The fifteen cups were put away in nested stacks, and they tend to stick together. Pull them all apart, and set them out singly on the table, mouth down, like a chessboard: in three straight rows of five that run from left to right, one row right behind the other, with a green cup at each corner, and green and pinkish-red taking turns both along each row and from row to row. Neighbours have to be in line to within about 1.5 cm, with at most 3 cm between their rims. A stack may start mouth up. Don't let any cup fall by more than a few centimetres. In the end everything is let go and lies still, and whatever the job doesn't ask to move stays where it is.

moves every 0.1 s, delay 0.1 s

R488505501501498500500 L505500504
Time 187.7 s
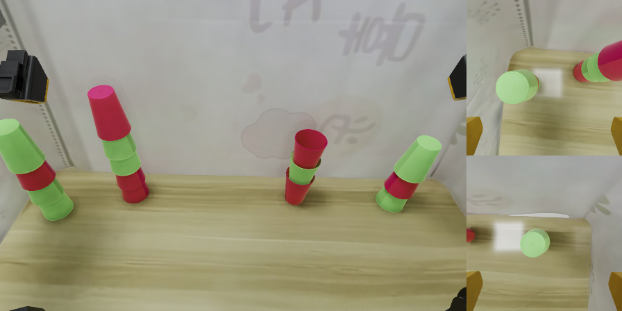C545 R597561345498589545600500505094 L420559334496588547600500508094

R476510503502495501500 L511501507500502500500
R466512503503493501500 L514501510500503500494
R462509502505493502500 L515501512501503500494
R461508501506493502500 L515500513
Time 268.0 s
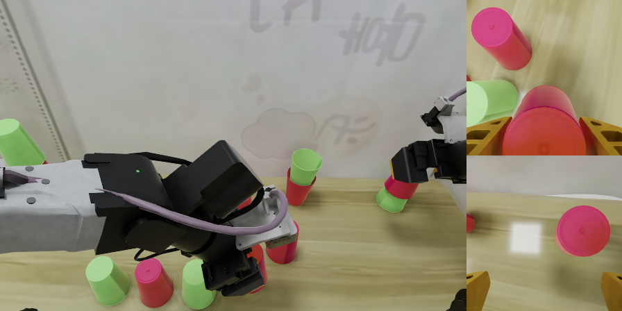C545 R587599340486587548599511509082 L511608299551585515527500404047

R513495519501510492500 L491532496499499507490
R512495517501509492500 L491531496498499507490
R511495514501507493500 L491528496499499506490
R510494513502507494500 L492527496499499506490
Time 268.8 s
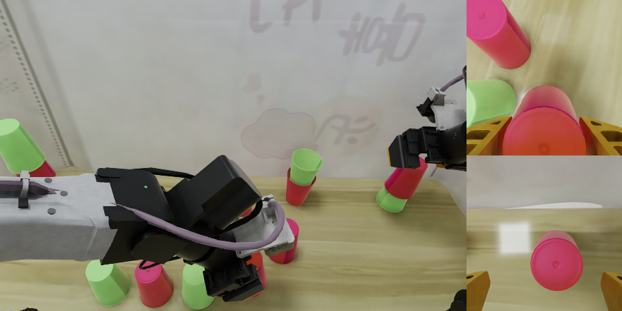C545 R590600347497589546600504500082 L511613299551585515527500404047

R506493507503504496500 L491523496498499506490
R505492505503503496500 L491521496499499506490
R504492505503503497500 L491520496499499506490
R504492505503503497500 L491520496499499506490
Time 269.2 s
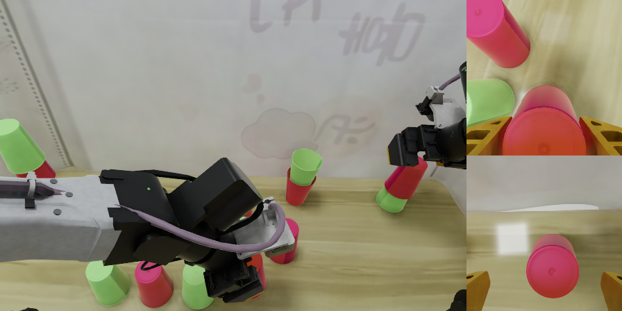C545 R591600348498589545600503499082 L511614299550585515527500404047

R504493504503503497500 L491520496499499506490
R503495503502502497500 L492516496499499505490
R502496502502502498500 L496509498
R502497501 L499503500
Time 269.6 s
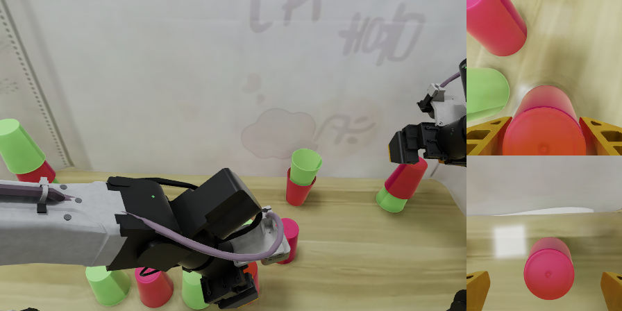C545 R592599349501588547600501497082 L508618298546588514528501404047

R501498500
hold
hold
hold
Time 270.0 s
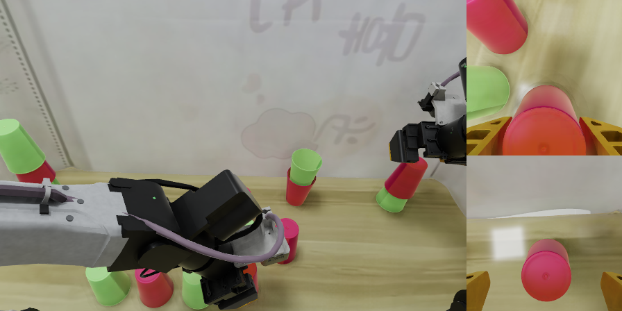C545 R592599349502588547600500496082 L508619298546588514528501404047

hold
hold
hold
hold
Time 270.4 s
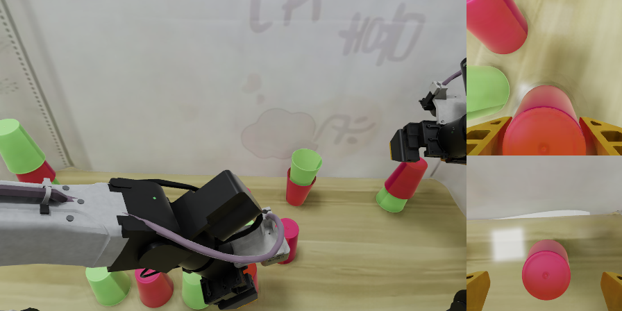C545 R592598349502588548600500496082 L508619298545588514528501404047

hold
R500513500 L500500500500500500514
R500525501 L500500499500500500513
R500536496497499500500 L504494501501500498508
R500541492494499500500 L507488504501500497500
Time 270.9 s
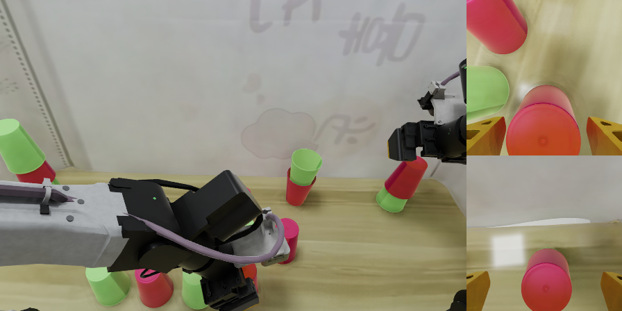C545 R592601351502585552600500496082 L508619298546588514528501404059

R500530492494499500500 L508478505501500497500
R500522493494499500500 L509469505502500496500
R500516494495499500500 L511456506502500495500
R500514495496499500500 L510448506503500494500
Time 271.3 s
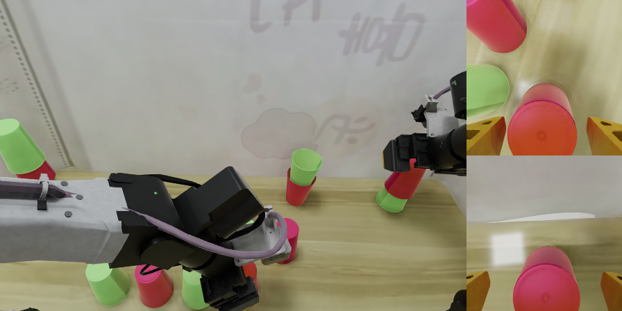C545 R592605351502586551600500496082 L508616298543589513528500404059

R500515494495499500500 L504441509503495493500
R500514494495499500500 L497440511503491493500
R500512495496499500500 L493445513503488494500
R500507497498500500479 L484454518503486494500
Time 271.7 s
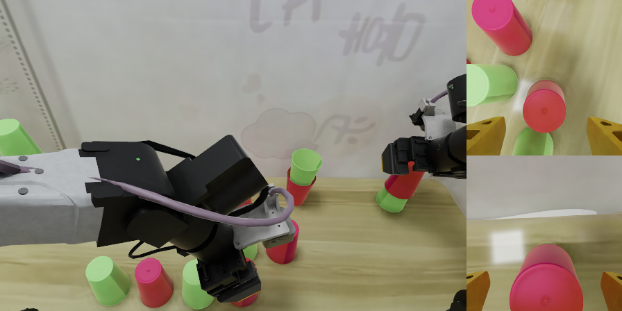C545 R592608349502587549600500496082 L507602298543589514532500405059

R500503498499500500479 L474462523503483495500
R500501500499500500490 L466466525503481495500
L478470520503486495500
R500500500500500500475 L477471519503486495500
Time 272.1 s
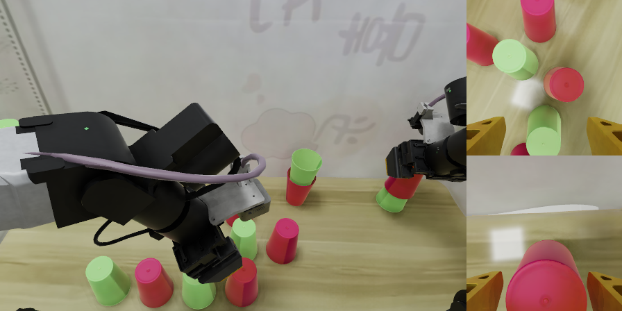C545 R592609349502588547600500496062 L497596303540589521547500412059

R500498500501500500475 L471472520502484496500
R500498500501500500489 L467471521503483496500
R500498500500500500491 L466468522504482495500
R500498500500500500491 L465469522503481496500
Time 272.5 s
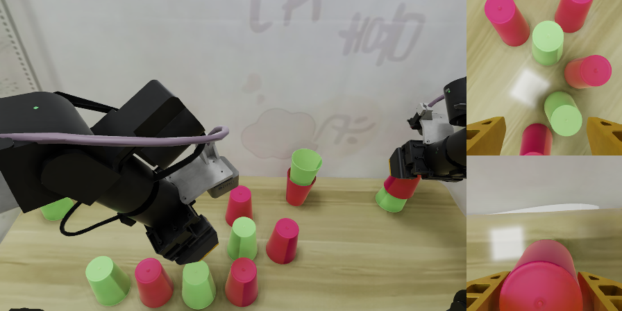C545 R592609349502588547600500496047 L487593307536590526561499421059

R500498500501500500491 L468471520503483497500
R500499500 L467471520503482497500
R500501500 L464471520504481497500
L468473518504483497500
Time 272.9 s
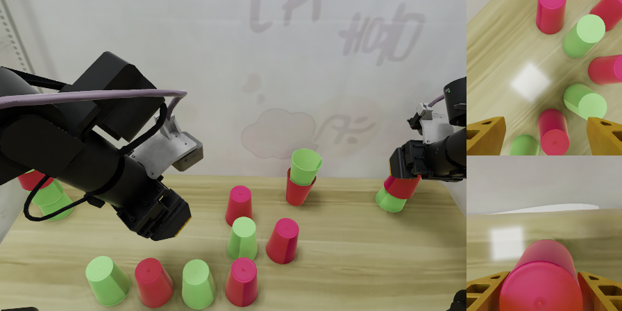C545 R592609349502588547600500496047 L475588313529590531576498435059

L467472517504483497507
L464473517504482498507
L468474516504484498500
R500490503502500500490 L468473515504484498500
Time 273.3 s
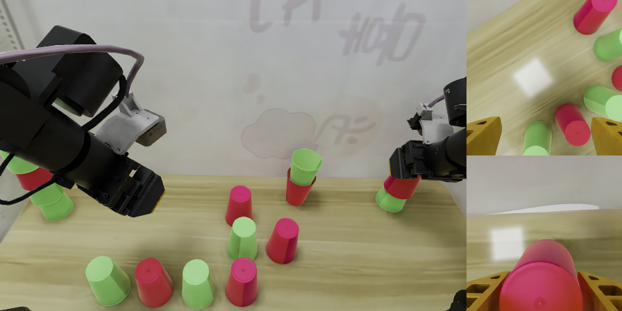C545 R592610349502588548600500496047 L464584318522591536587498451065

R500479507503500500490 L464473516504483499500
R500474509504500500490 L468476515503485499500
R501465511505500500490 L468478515503485499508
R501462509505500500490 L465478516502485500508
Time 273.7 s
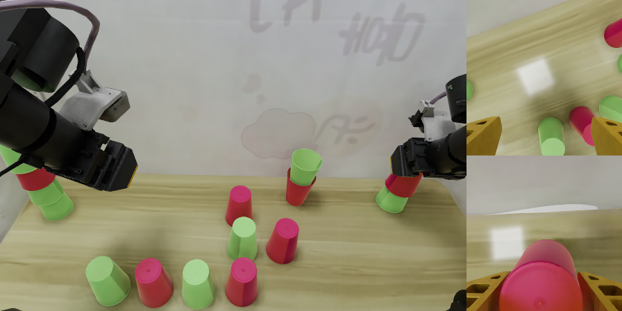C545 R592605349502588547600500496047 L451579322513591540596498472071

R500464507505500500490 L468478514502486500500
R500471504503500500490 L467477515502486500505
R500478500501500500490 L465477515502485500505
R500482500500500500490 L466478515503486500500
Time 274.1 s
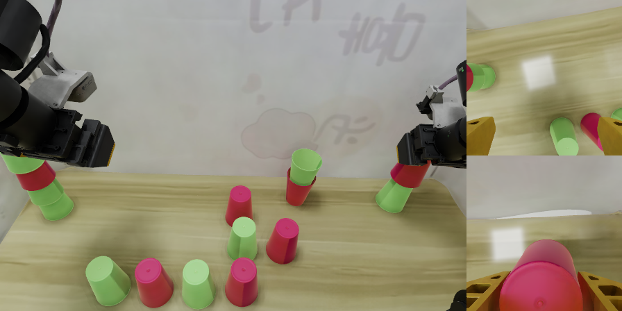C545 R592600349502588547600500496047 L441576327506591540599498488077

R500484502 L465478514502487501500
R500485505 L463478514502486501500
R500487505 L463477515502486501500
R500487505 L461478514502486502500
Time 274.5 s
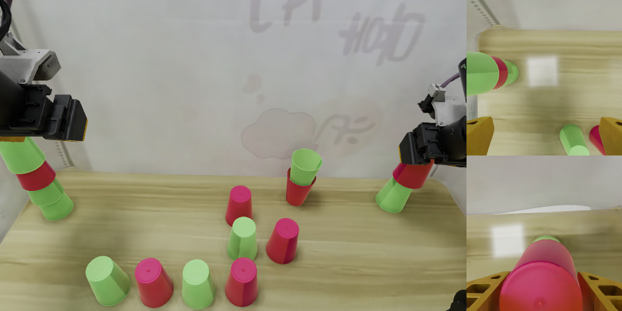C545 R592599348502589546600500496047 L430572332499592540600498505077

R500487505 L460479514502486502500
R500487506 L461481513502486502500
R500490505 L469483509502489502500
R500495502 L474490507502490502500
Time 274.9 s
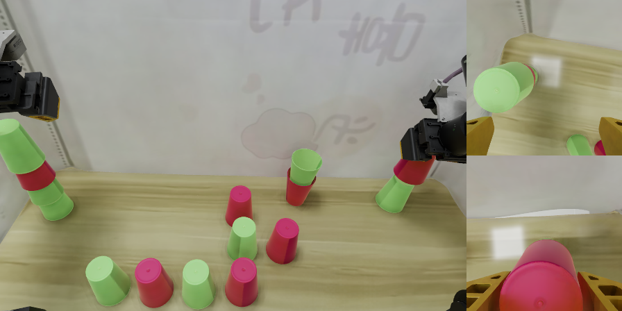C545 R592596349502588548600500496047 L419569336494592538598499519077

L478496505502491502500
L479499504502491502500
L482500504502492501500
L484501502500493501500
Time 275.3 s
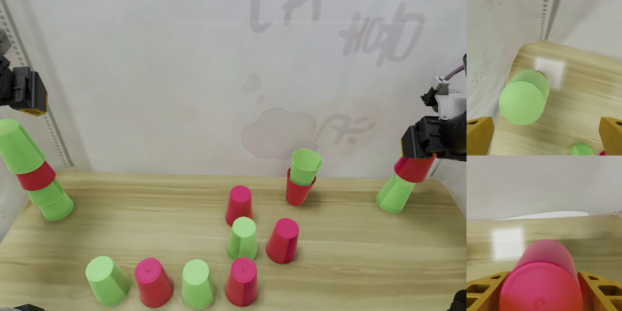C545 R592596349502588548600500496047 L414569338490591539597500526077

L486504501499493501500
L486504500500494501500
L486503500500494501500
L486504499500494501500
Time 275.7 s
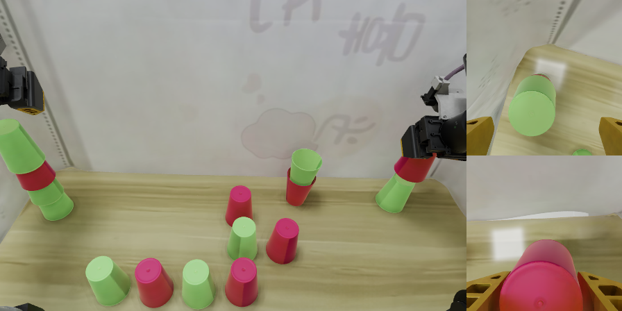C545 R592596349502588548600500496047 L411570339488592538596500529077

L488503499500494500500
L490502498499495500500
L492501498499496500500
L493500498
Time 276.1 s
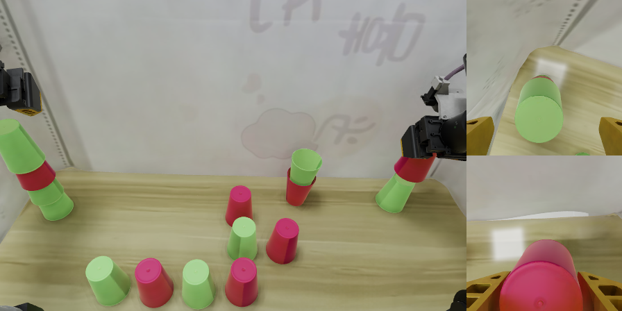C545 R592596349502588548600500496047 L410571340488592538595500532077

L493499497
L493498497
L495498498
L497498499
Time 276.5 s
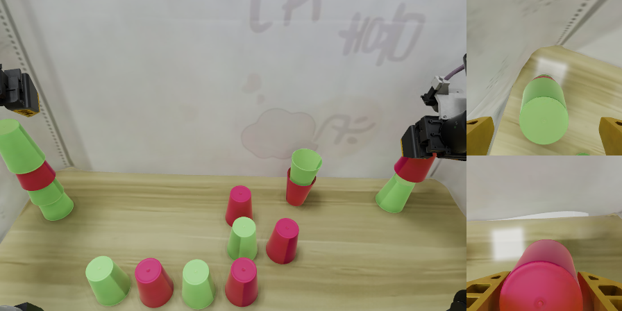C545 R592596349502588548600500496047 L409571340487592537594500534077

L499498499
L499498499
hold
hold
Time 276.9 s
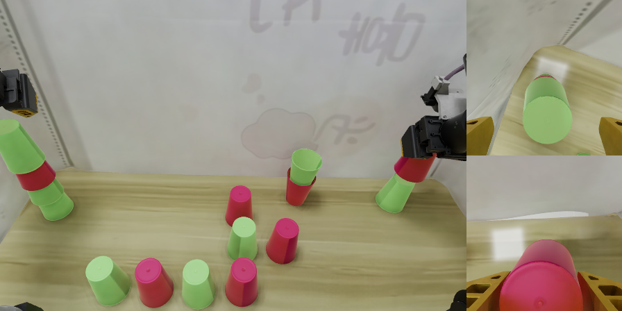C545 R592596349502588548600500496047 L408572339486592537594500534077

L500498501
L500498501
L500498501
L500498501
L500498501
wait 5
R489499493500496500490 L501512500
R478498486500492500490 L501524500
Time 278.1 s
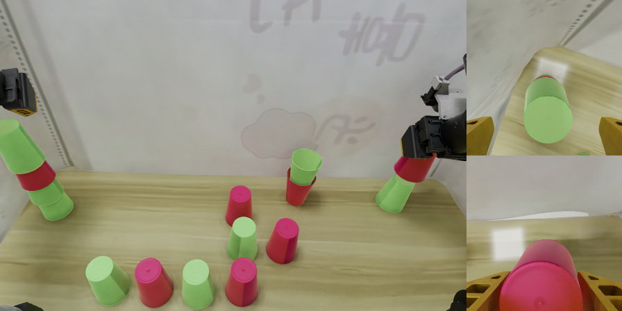C545 R590595348501588548600500499047 L408572340486591539594500534077

R468498481500487500490 L502532497
R465502477499486500490 L504530493
R466507476498486500490 L504522493
R467510474497485500490 L503514494
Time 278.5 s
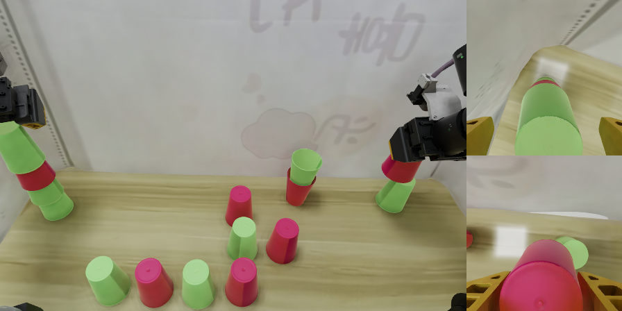C545 R579591343493586551599500514047 L408580341486592537594500534077

R467511473496485499490 L503508494
R470512475496486499490 L503505495
R470512476496486499490 L503504495
R470512475496485499490 L503504495
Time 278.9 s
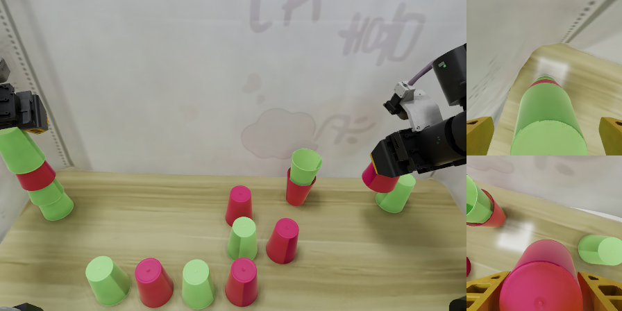C545 R566590335481586548593500536047 L408582340486592537594500534077

R475512478496488498490 L503504495
R474512478496487498490 L503502496
R471512477496486498490 L502501498
R477511481496488498490
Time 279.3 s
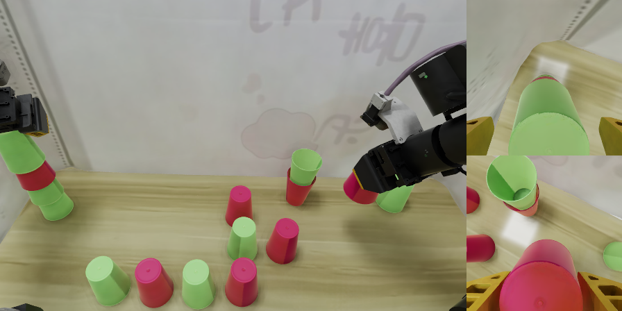C545 R556590328473586543585500552047 L408582339486592537594500535077

R476510482497488498490 L501501500500501500484
R471508483497486498490 L500501500500500500484
R474508486497488498490 L500500500500500500492
R471505490498487498490 L500500500500500500475
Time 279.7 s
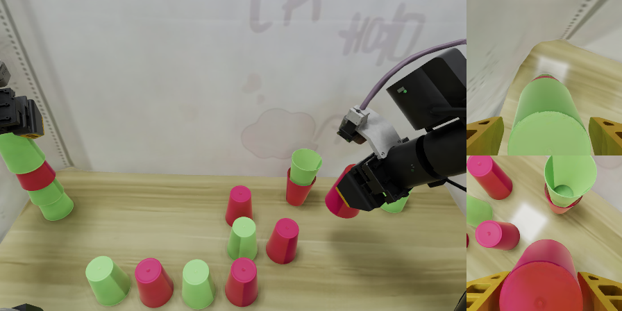C545 R546591321468587536574500567047 L408582339486592537594500535055

R465501491499484499490 L500500500500500500475
R470500494500486500490 L500500500500500500489
R468501495500484499490 L500500500500500500490
R462501495499481499490 L500500500500500500490
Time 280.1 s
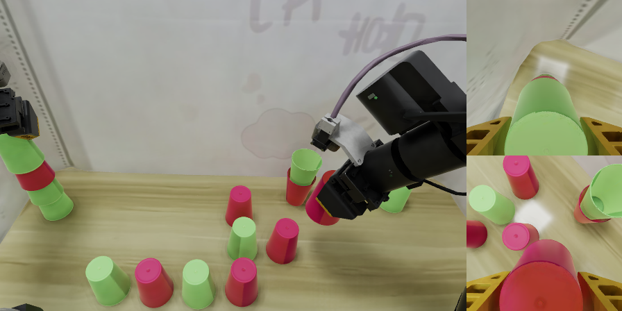C545 R538591319464588532565499576047 L408582339486592537594500535048

R466501496499484500490 L500500500500500500490
R465502496499482500490 L499489502502500501490
R461501496499480500490 L499479505504500502490
R465502497499483500490 L498477505504500502490
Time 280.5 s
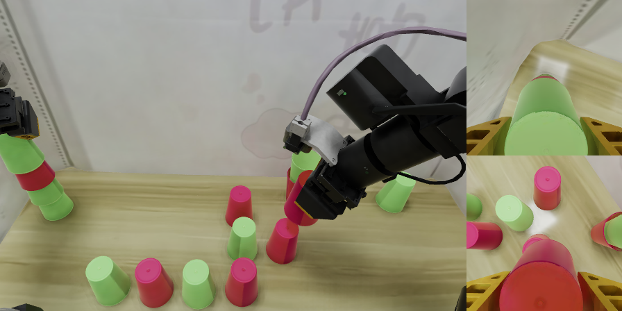C545 R527589319459588525550499587047 L408582339486592537594500535048

R464503496499481500490 L498468506505500502490
R460502496499480500490 L499466504503500501490
R464502497499482500490 L498470505
R463504496499481500490 L498479505500500500490
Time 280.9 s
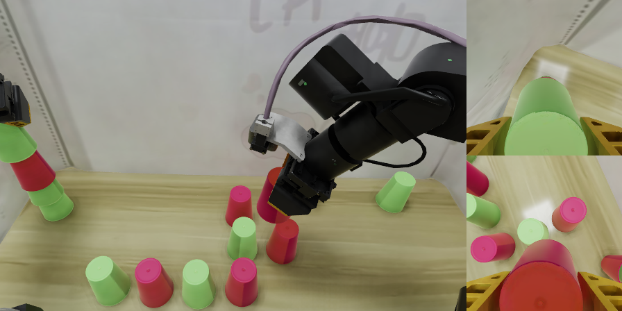C545 R516589318455588517534499594047 L408572339484590541594500535048

R460502496499479500490 L499489502496500499490
R463503495498481500490 L499493503496501499490
R462507494498481499490 L499494504
R461510493498480499490 L498496505
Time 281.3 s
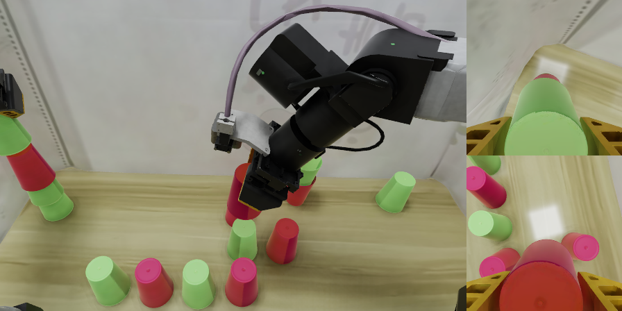C545 R504587318452587509517499599047 L409570338486592538594500535048

R462510494498481499490 L498497505
R466522493497480498490 L498497505
R467530493498480499490 L499497505
R470534493498481499490 L499498504
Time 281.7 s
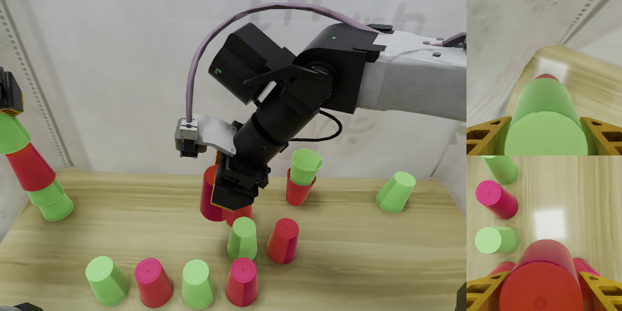C545 R493591318452588500498499600047 L408569339486592537594500535048

R479540493498481499490 L499499502
R487544494498482500490
R493548494498482500490
R501547493496486497490
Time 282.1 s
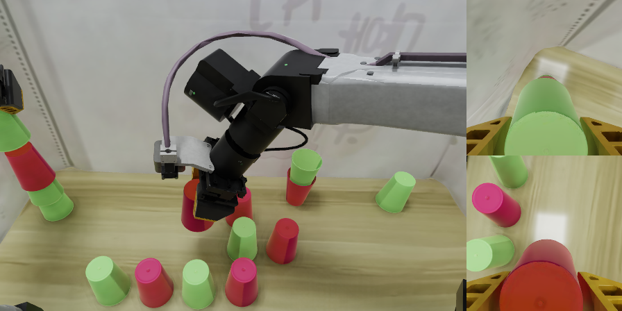C545 R486599318450586494481496598047 L408569339486592537594501535047

R504548492495490495490
R504543494496495497490
R505541496496497497490
R507539495495498495490
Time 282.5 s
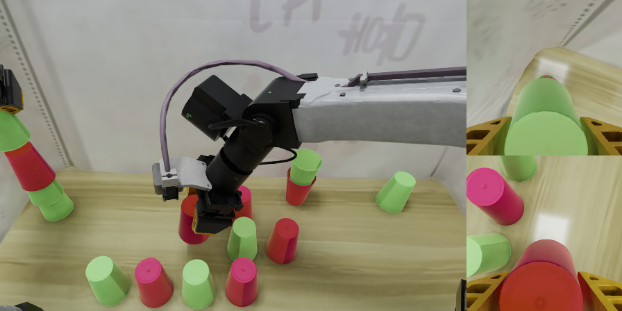C545 R485608317451586490474496596047 L408569339486592537594501534047

R507536495495499495490
R507534496495499496490
R507532495495499496490
R508531495495499496490
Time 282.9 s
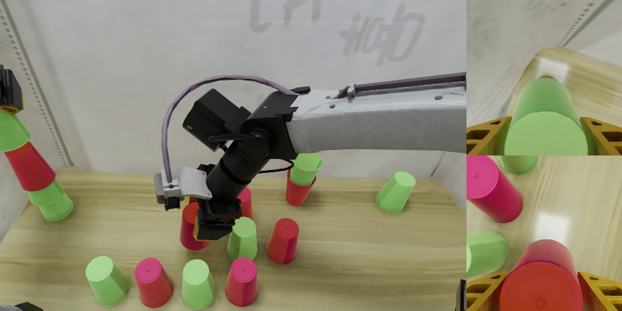C545 R485612317451587490473496596047 L408569339486592537594501534047

R508531495495500496490
R508531495495500496490
R508529496495500496490
R508526495495500495490
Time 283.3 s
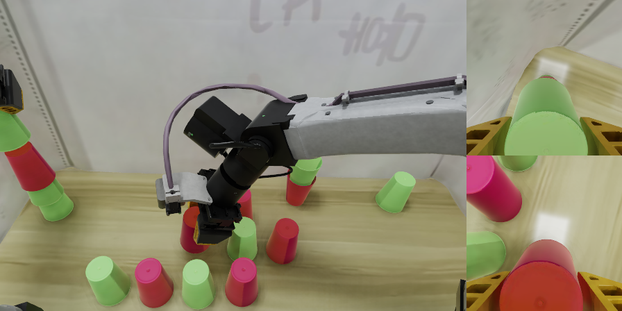C545 R485615316451586490473496596047 L408569339486592537594501534047

R508523495495500496490
R508522496495500496490
R508522496495500496490
R508522496495500496490
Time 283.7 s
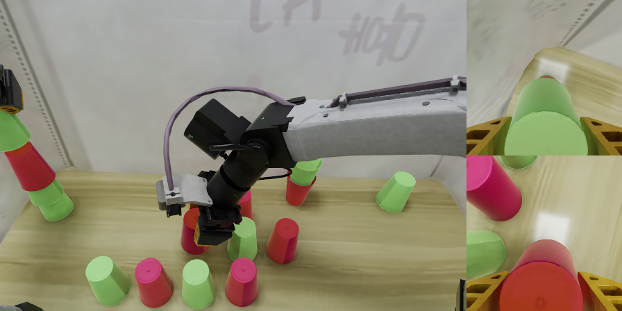C545 R486616316452587489473497596047 L408569339486592537594501534047

R506518496496500496490
R504510498497500498490
R501503499
hold
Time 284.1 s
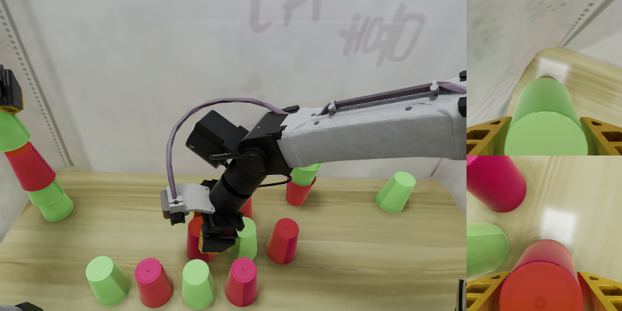C545 R487620315454588486473502596047 L408569339486592537594501534047

hold
hold
hold
R500500500501500500514 L505496500500501500490
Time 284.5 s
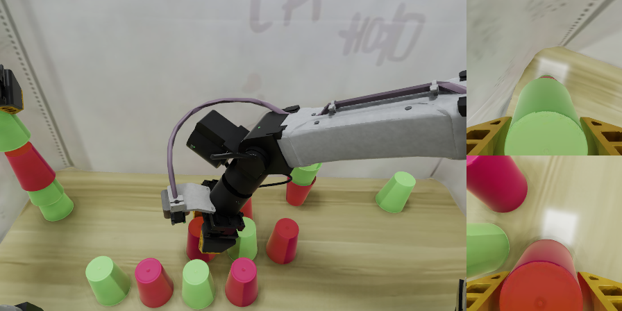C545 R487620315454588485473502596047 L408569339486592537594501534047

R500500500501500500513 L509492500500502500490
R497494502501500501509 L514491500501504500490
R493488505502500503500 L519493500501505499490
R492478505502500503500 L526499498500506499490
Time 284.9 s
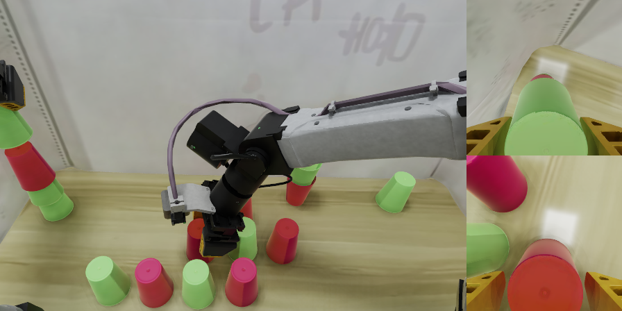C545 R487621315454588486473502596059 L412567339487592537595501530047

R491469506503500504500 L532502497501507499490
R490458506503500504500 L536506495501508499490
R492450505503500504500 L537511492500507499490
R492442506504505506500 L533514493500506500490
